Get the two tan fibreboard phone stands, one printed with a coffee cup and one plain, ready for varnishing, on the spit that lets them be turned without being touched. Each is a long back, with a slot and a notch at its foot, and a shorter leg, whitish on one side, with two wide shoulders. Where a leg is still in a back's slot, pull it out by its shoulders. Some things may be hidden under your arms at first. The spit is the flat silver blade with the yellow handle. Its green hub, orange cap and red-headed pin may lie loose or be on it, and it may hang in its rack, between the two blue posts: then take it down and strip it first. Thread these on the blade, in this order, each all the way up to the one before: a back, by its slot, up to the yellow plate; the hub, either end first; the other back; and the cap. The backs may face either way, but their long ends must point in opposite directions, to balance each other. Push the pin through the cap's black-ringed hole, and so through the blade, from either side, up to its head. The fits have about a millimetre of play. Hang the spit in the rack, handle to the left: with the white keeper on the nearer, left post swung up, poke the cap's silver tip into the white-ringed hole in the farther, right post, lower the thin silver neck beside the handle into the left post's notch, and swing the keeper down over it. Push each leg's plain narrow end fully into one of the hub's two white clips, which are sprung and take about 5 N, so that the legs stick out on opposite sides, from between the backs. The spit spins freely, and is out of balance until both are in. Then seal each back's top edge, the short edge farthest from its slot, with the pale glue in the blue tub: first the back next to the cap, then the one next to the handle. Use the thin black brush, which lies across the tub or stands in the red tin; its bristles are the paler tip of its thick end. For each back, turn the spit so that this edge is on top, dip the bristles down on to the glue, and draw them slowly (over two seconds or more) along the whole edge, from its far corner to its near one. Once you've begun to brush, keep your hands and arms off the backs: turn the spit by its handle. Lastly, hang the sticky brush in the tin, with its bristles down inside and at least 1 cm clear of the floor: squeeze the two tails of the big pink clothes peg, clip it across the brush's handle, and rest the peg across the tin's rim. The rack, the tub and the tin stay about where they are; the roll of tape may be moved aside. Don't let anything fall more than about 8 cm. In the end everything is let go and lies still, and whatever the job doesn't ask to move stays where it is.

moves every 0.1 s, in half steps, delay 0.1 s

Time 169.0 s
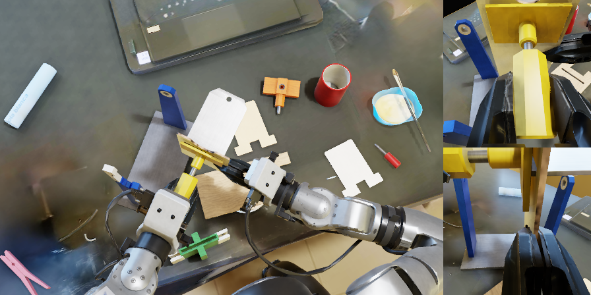C572 R500701308412513546545488589003e586692273 L490691297536541584590510457026e447684226

R497502492
R497502492
R496502494
R496502494
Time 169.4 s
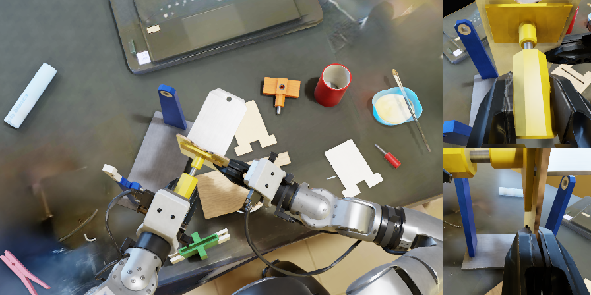C572 R500701308412513546545488589003e586692273 L490691297536541584590510457026e447684226

R498504495
R498502495
R496502494
R496502494
R496502494
R496502494
R496502494
R496502494
R496502494
R498502495
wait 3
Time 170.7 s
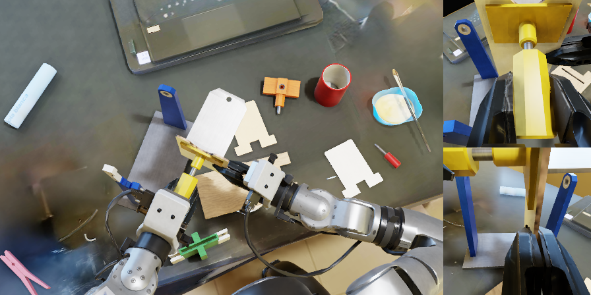C572 R500701308412513546544488589003e585692273 L490691297536541584590510457026e447684226

R499500497500498500527
R499500497500498500527
R500500500500500500519
hold
hold
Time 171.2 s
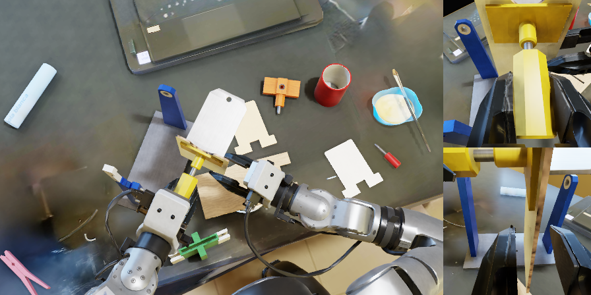C572 R500701308412513545544488589028e586692272 L490691297536541584590510457026e447684226

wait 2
R504500497
R507500495
R522496487
R536492482
R547490474502498501500
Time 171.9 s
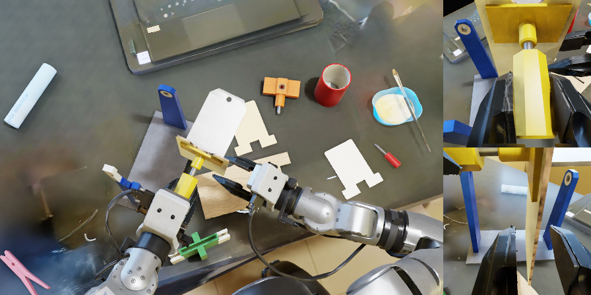C572 R504702305412515546544489589028e589690270 L490691297536541584590510457026e447684226

R548486471501496503500
R532496467501486498505
R514504467501478494506
R494522468497468487509 L500500500502500501490
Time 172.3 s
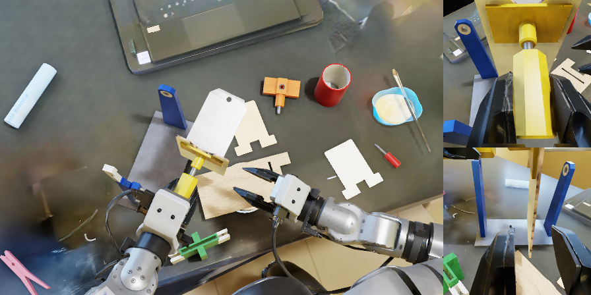C572 R510702300410516541540489591031e594684266 L490691297536541584590510457026e447684226

R489540468496464482507 L497498501503500504490
R483550467493462479510 L487490498506504510490
R486558466490462475507 L479482498512508517490
R487560464490460475509 L467470499519510525490
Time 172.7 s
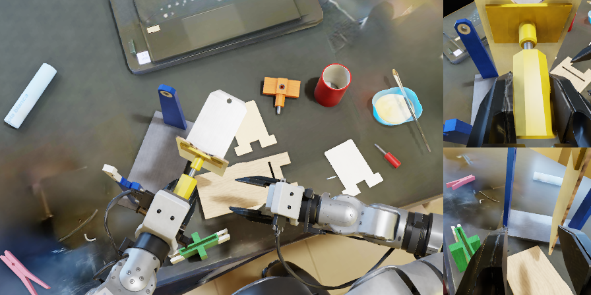C572 R506707294405526517514486598045e593683270 L488691297536541584588515455026e446683224

R488560465488460474506 L462464499522512527490
R488560465488462474510 L459460497523514530490
R488560465488462474507 L459456497524514532490
R489560463490462475510 L459454497526514533490
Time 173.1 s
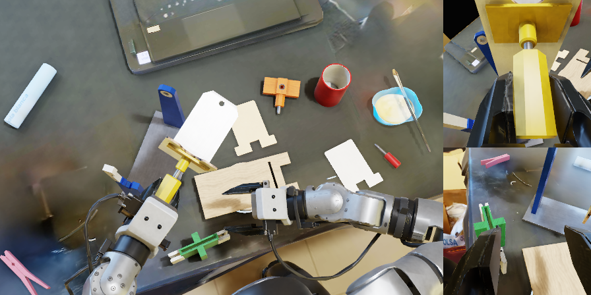C572 R503715288408538492488491599056e588685276 L482686296537538585580533450026e445678218

R490558466491462473507 L458454499526514533490
R493552470492466476508 L455456500526514533490
R496548473491470478505 L457454501524514532490
R501534485495482484500 L469466500518508522490
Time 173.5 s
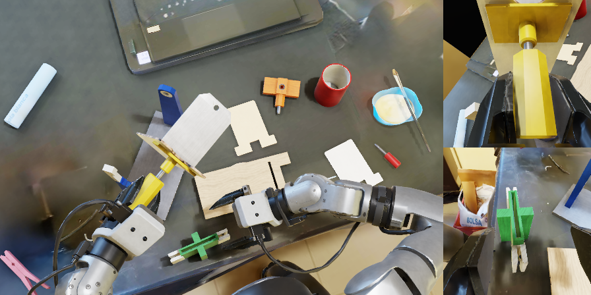C572 R500723282417548471465497594066e583687281 L475680295539534586567553448026e445675212

R504522493496490489500 L471470499517508520490
R505512498496496494500 L474474498513506518490
R502508501 L470472498514506521490
R499504502499498497500 L478476500513504515490
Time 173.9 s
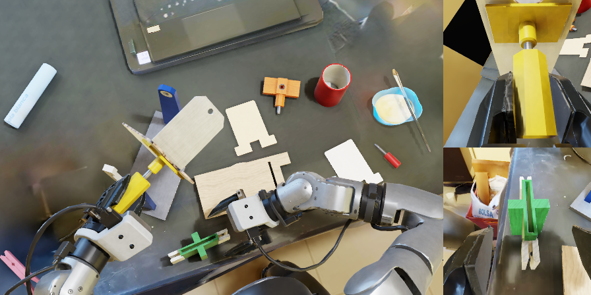C572 R501726280421551466461500592066e580688282 L472676294541532586558564449026e445673210

R498502504 L480482499509502513490
R500502504 L480484499508502511490
R500502504 L479484498508502511490
R500502504 L479484498510502512490
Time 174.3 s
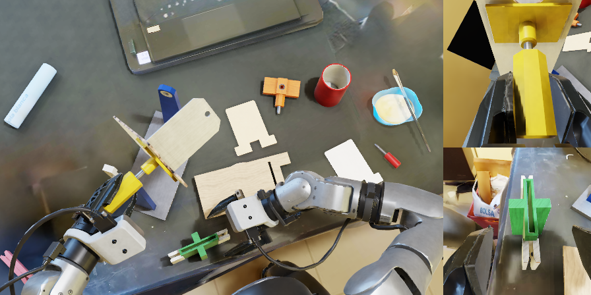C572 R501726280421551465460500592066e580688283 L470674294541531586553569450026e445672209

L483484498508500511490
L487486500507500508490
L487488500505500507490
L488492501
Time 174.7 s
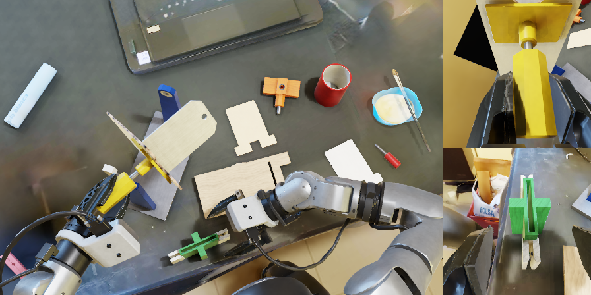C572 R501726280421551465460500592066e580688283 L468672293542530586548573451026e445672208

L491494500
L493496501
L493496501
L493494501
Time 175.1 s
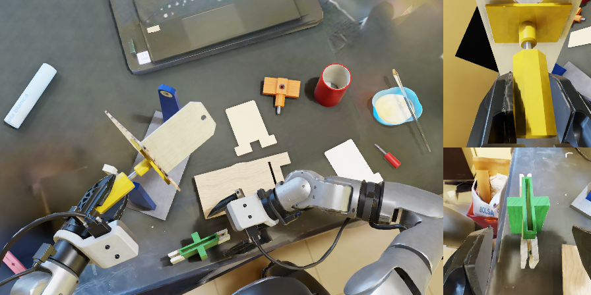C572 R501726281422552466460500592066e580688283 L468672293542530586547574452026e445672208

L493494501
L492496503
L492496503
L493496501
L495496502
L495496502
L495496502
L495496502
L495496502
L495496502
L495496502
L496496500
L497498501
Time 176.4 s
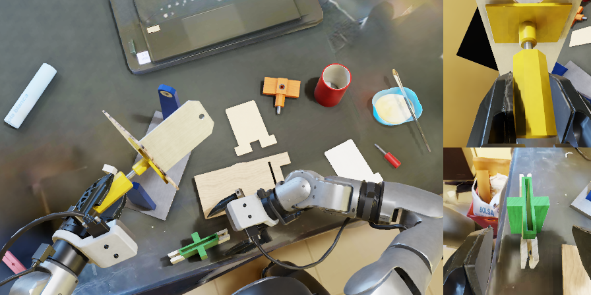C572 R501726281422552465460501592066e580689283 L467672294541529586547574452026e445672208

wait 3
R496502498
R493504496
R477516488
R464528482
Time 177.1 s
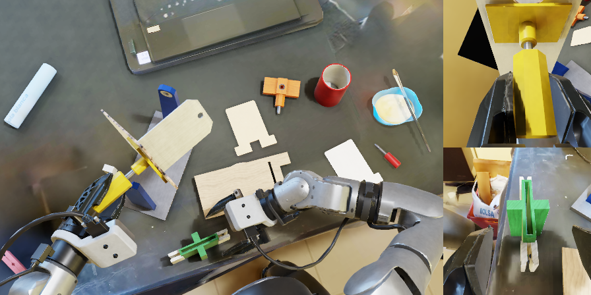C572 R499726280421550465460501592066e578690283 L467672294541529587547575453026e445672208

R459534479
R466534483502498496500
R474530485
R479526487
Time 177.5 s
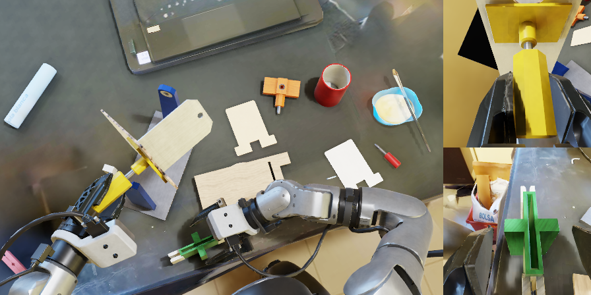C572 R491730277421550464459501591066e573694283 L467672294541529587547575453026e445672208

R488518492
R494512495
R499508497
R499504497
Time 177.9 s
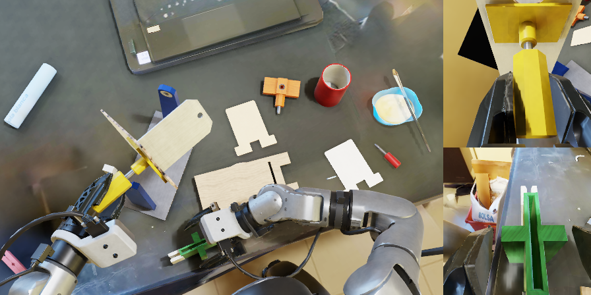C572 R490732276422551464459502591066e570696283 L467672294541529587547575453026e445672208

R501504498500500500460
R501502498500500500460
R499502497502500501460
R499502497502498501460
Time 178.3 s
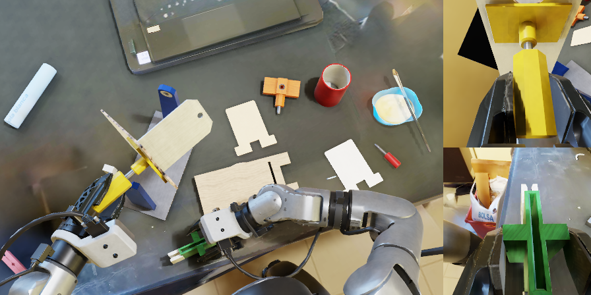C572 R490733276422551464460502591044e570696283 L467672294541529587547575453026e445672208

R499502497502498501460
R500502496500498500460
R500478496
R502456496
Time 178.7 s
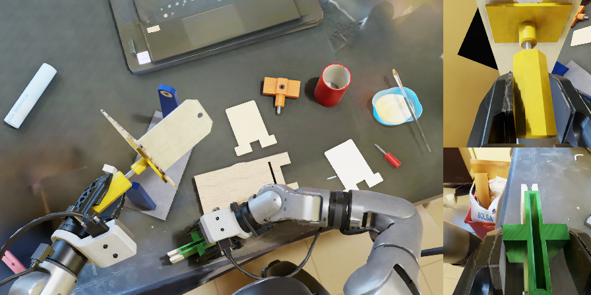C572 R490733276422551465460502592044e570696283 L467672294541529587547574453026e445672208

R501436494
R498430495
R498454495
R497478496
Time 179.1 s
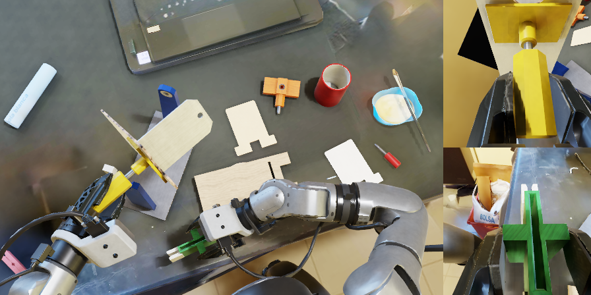C572 R490723276422552464459501591044e571693285 L467672294541529587547574453026e445672208

R497494496
R498496499
R498494499
R498494499
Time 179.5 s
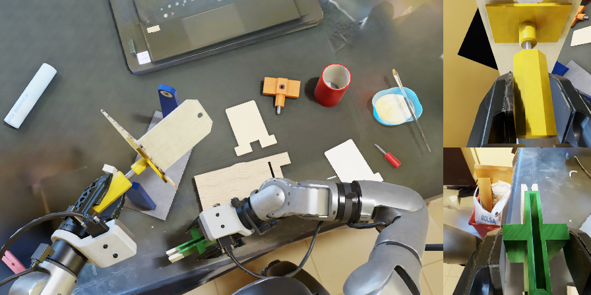C572 R490722276422551464459502591044e571692286 L467672294541529587547574453026e445672208

R498496499
R498496499
R498496499
R498496499
R498496499
R498496499
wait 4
R503492508496502504490 L501502498
R508486515491504509490 L502502496
R517470533480508517490 L505508494503502499490
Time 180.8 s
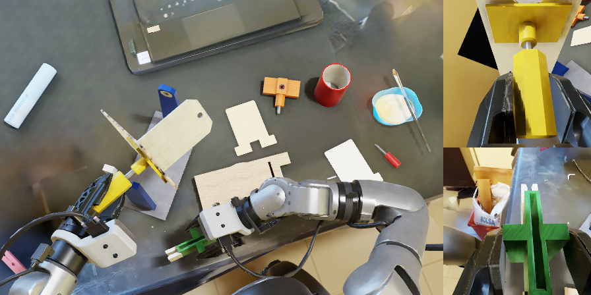C572 R490720277420549464460502592044e573692285 L467672294540529587548574453026e445672208

R524460546473510522490 L506510492
R529446557470514528490 L513514491505506503490
R531440558470514530490 L517516493504508504490
R523454543479510523490 L516510495504508504490
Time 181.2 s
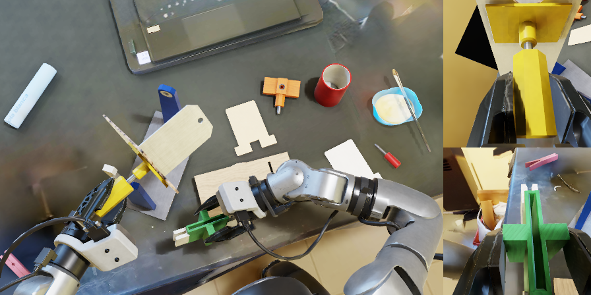C572 R494715284414534463465511593044e577691283 L467675293541529586548574453026e446673206

R523454543479510525490 L516514495503508504490
R528450547474512525490 L517522493501508503490
R522462540479510519490 L514520494501506503490
R526460542479512521490 L513516493502506501490
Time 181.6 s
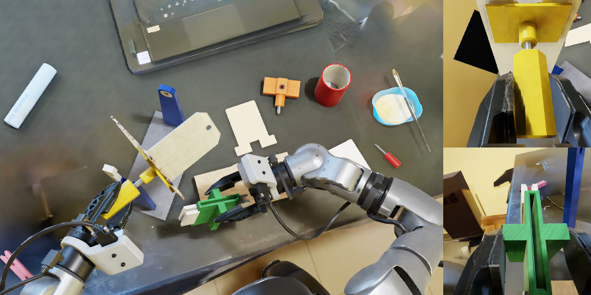C572 R499706292407515466469520593044e580690281 L469678292544528585544576452026e446675206

R533458546474512525490 L511512492504506500490
R547456557467514530490 L508510488504506500490
R555458564467514530490 L504502488506506501490
R542472546478512522490 L500496491506504501490
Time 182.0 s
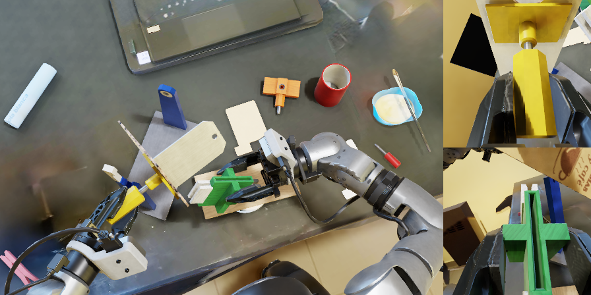C572 R505699300404495471471531591044e581691280 L470681290546527585543577452026e447676204

R546476543479512521490 L500494491507504499490
R555476543475512523490 L498496490505504498490
R548480538478510518490 L499494493505504498490
R547476539476512521490 L502498492504504500490
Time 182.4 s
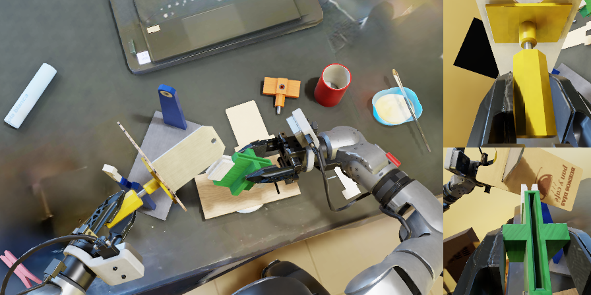C572 R513695307404480479472538588044e582691278 L469680289547524585542578454026e447677203

R550472543472512524490 L506504492504506502490
R548460551465514530490 L512512495503508504490
R539450551464512531490 L517514497504508504490
R524444546465510534490 L521522499503506504490
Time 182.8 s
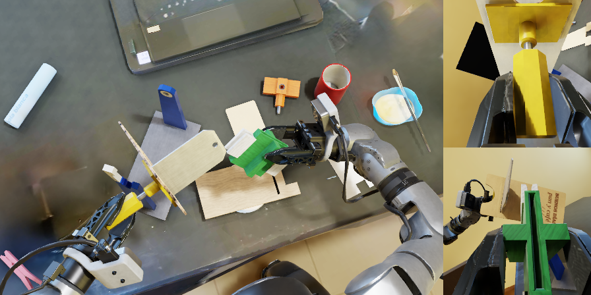C572 R519690313407465488472547584044e582691278 L470681288549523584540580455026e447678203

R516442539470508532490 L522524500
R509458527477506524490 L521518499
R508464520480504521490e489518495 L517516497501502498490e504520500
R506466514482504522490e487522491 L513516497502500496490e505520498
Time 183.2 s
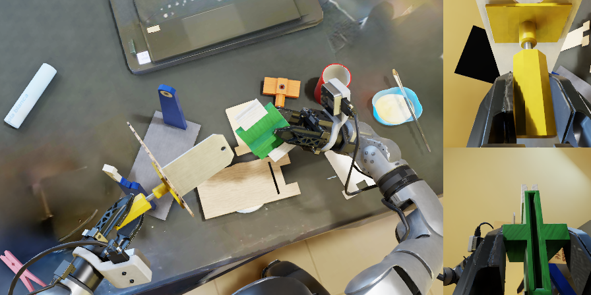C572 R521681319415447500466555576044e581693278 L473684289550522584538581456026e448680203

R506468514483504521490 L513514497
R506482510488502510490 L510506498
R499490502491500509490 L510504498501500498490
R494494495492500507490 L511506496
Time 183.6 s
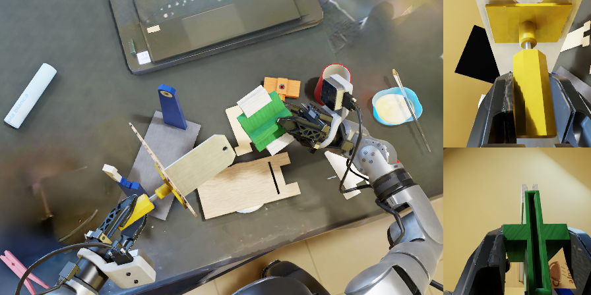C572 R521676321420440506462557573044e579696277 L473686289549521585539581457026e449682203

R489492490494500508490e486524484 L509506496502500496490
R489494490496502504490e484524483 L509504496
R487500489 L508502497
R489504490 L508500497
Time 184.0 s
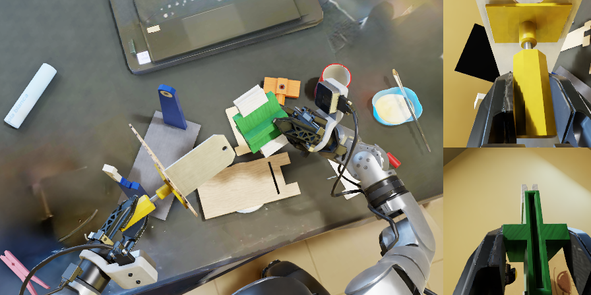C572 R519675319423437509460558571044e577699275 L473687289548520585540581458026e449683202

R492506494 L508500497
R497506496 L508500497
R499506497 L508500497
R499504497 L508500497
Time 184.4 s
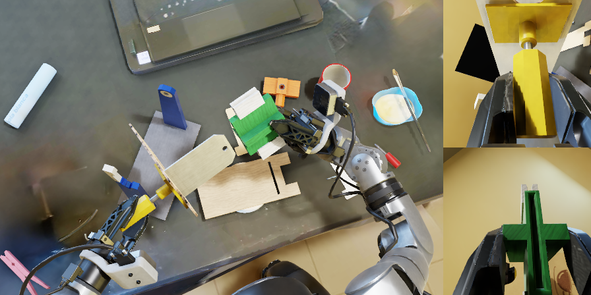C572 R519675319423437509461558572044e577699274 L474687289549520585540581458026e449683203

R499504497 L508500497
R499504497 L508498497
R499504497 L505498498
R501506498
R501504498
hold
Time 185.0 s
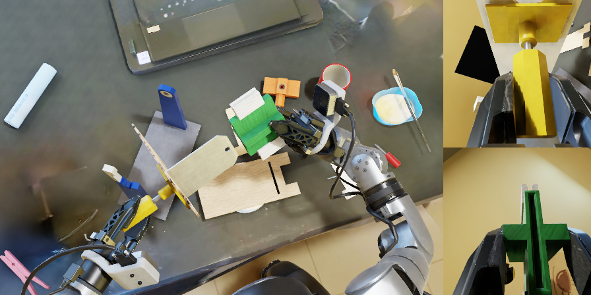C572 R519675319423437509461558571044e577699274 L474686289549520585540581458026e449683203

hold
R496504496
R492506494
R489506490502500501490
R487508489
R490506493
R494504495
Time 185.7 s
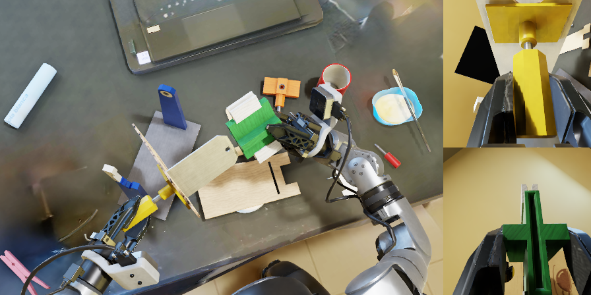C572 R517676317423437508461557572044e576700273 L474686289549519585541581458026e449683203

R496502498
hold
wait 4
R497500496
R494500495
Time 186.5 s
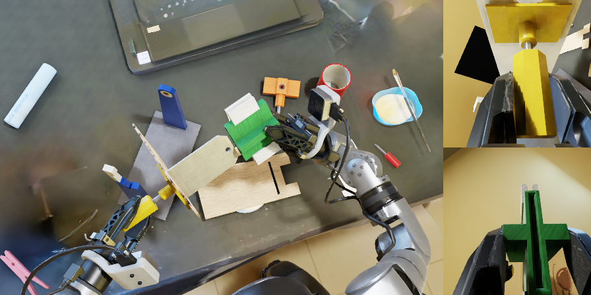C572 R517676317423437508461557572044e576700273 L474686289549519585541581458026e449683203

R492500494
R490502493
R492502494
R490502493
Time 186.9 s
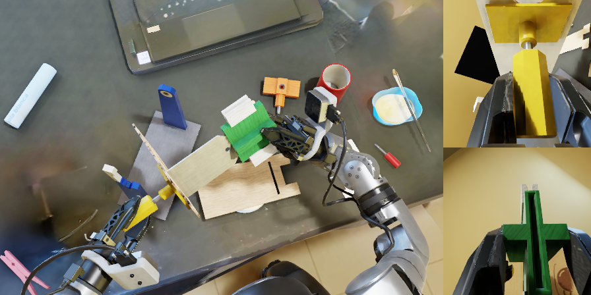C572 R515676316423437508461557572044e575701273 L474686289549519585541581458026e449683203

R490502493
R489502490
R487504489
R489504490
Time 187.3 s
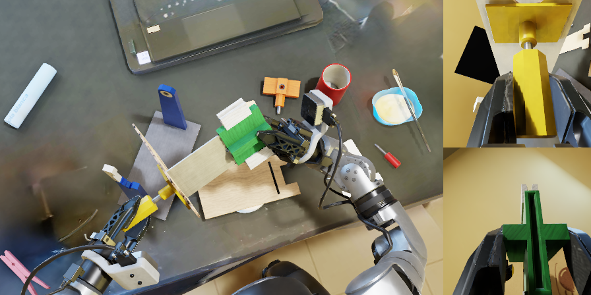C572 R513677315423437508461557572044e574702272 L474686289549519585541581458026e449683203

R487502491
R487502491
R487502491
R487502489
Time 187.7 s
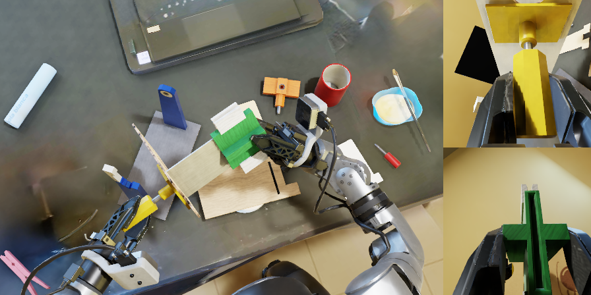C572 R511677314423437508461557572044e574703271 L474686289549519585541581458026e449683203

R486504488
R487502489
R487502489
R487502489
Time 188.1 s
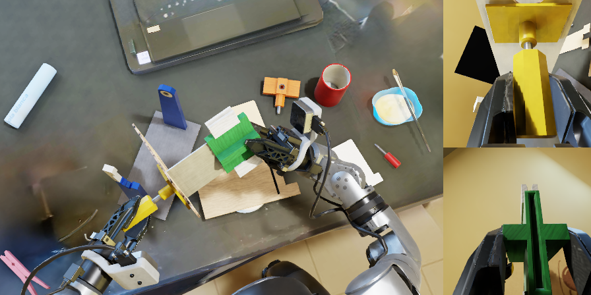C572 R509677312423437508461557572044e573704271 L474686289549519585541581458026e449683203

R487504489
R485504490e487510491
R485504490
R487502491
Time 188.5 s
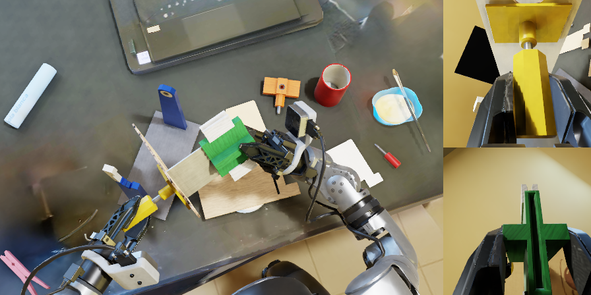C572 R507678310423436508460557572044e571705270 L474686289549520585541581458026e449683203

R487502489
R486502488
R486502488
R486504488
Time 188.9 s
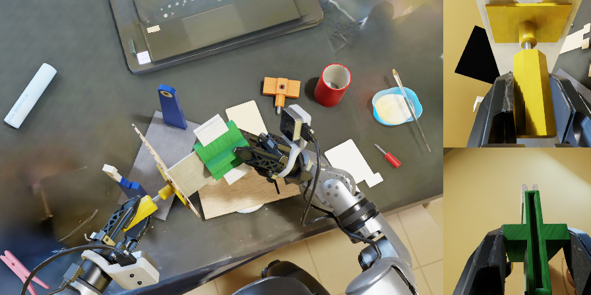C572 R505678309423437508461557572044e570706269 L474686289549519585541581458026e449683203

R484504487
R486504488
R486504488
R486504488
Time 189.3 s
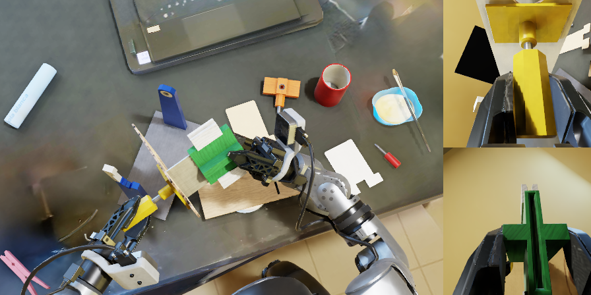C572 R503678308423437508461557572044e569707268 L474686289549519585541581458026e449683203

R484504487
R484502487
R484502487
R484504487
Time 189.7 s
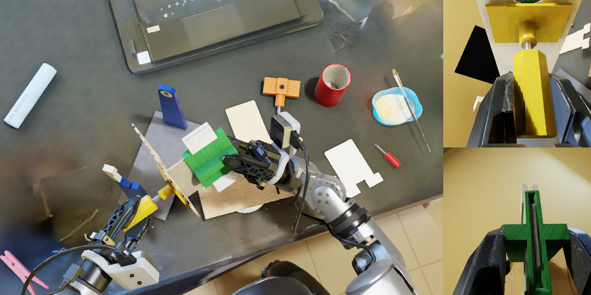C572 R501678307423437508461557572044e567707267 L474686289549519585541581458026e449683203

R484504487
R484504487
R484502487
R481502484
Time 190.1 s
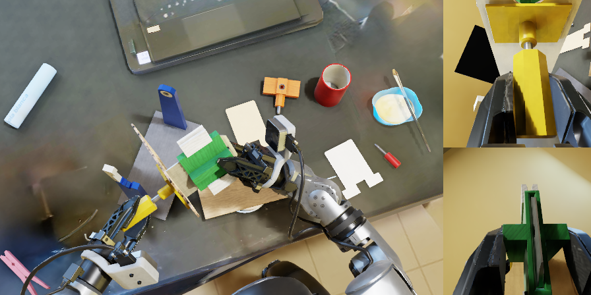C572 R499679306424436509461557572044e566708266 L474686289549519585541581458026e449683203

R479504480
R479504480
R478504478501494498490 L505500498
R484502487
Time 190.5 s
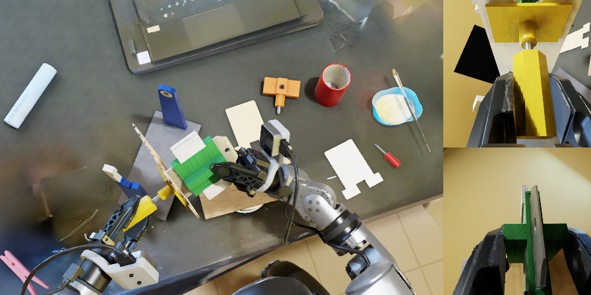C572 R497679304423437509461557572044e565709265 L474687289549520585541581457026e449683203

R486502488
R486502488
R488502492
R490500493
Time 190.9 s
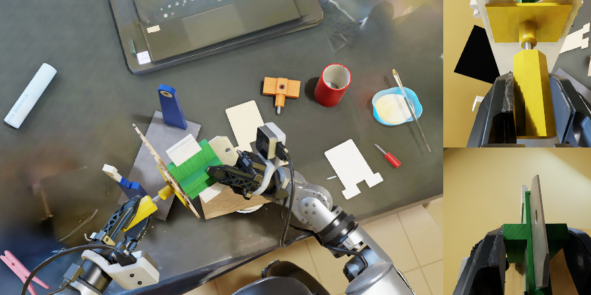C572 R495679303423436508461557572044e564709265 L474687289549520585541581457026e449683202

R492500494
R494502495
R494502495
R494500495
R494500495
R494500495
R494502495
R494502495
R496500496
R496500496
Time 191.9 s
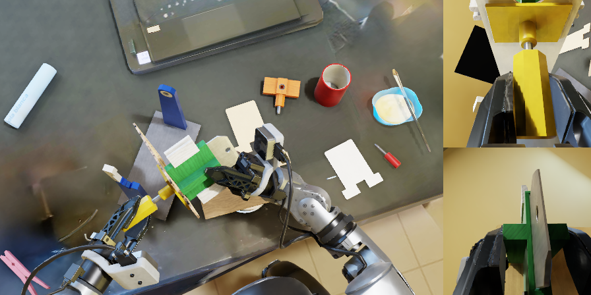C572 R495679302423437508461557572044e564709265 L474686289549519585541581458026e449683202

R496500496
R497500496
R497502496
R497502496
R497500496
R497500496
R497500496
R496502496
R496502496
R497500496
R497500496
R497500496
R497500496
R497500496
hold
R497502496500500500521
R499502497500500500521
R498500499500500500518
L491502504
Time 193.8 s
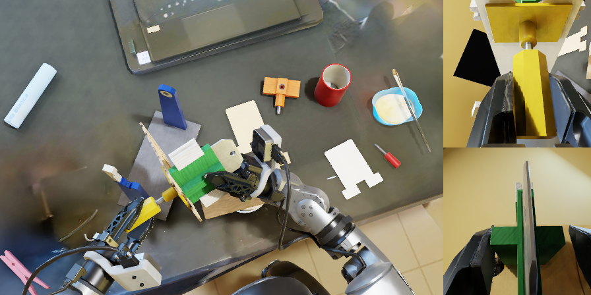C572 R494680302423437508461557572062e563709265 L476686288551520584539581457026e449683202

L491502504
L492500503
L494500504
R509504500 L494500504
R516510499 L495500502
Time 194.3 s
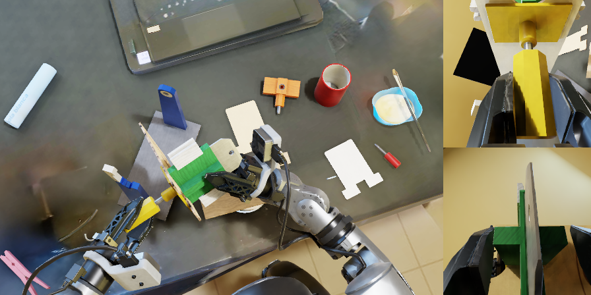C572 R494680302423437508461557572063e564709264 L475687288550520584540581457026e449683202

R532524498 L495500502
R543534499 L495498502
R551544501502500496500 L495498502
R551544501504500493500 L495498502
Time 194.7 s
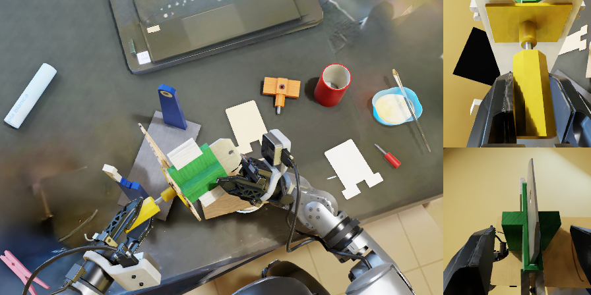C572 R499684301423437507460557572063e567709263 L475687288550520584540581457026e449683202

R547544505510498485500 L495498502
R538542508515496479500 L495498502
R533542514521496472500 L495500502497498496490
R530542515522494469500 L494502499495498493490
